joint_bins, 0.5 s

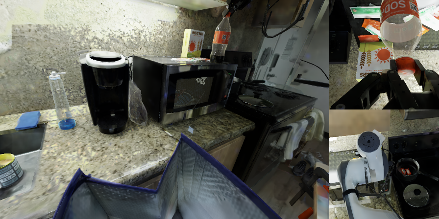R joints 9 -5 -19 -97 -3 134 3, 674 -143 502, 63 -13 -76, 21 98 1, 29. Camera 338 583 365, 61 -66 -43, -71 -70 7

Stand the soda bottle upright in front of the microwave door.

128 129 128 133 129 124 127 0
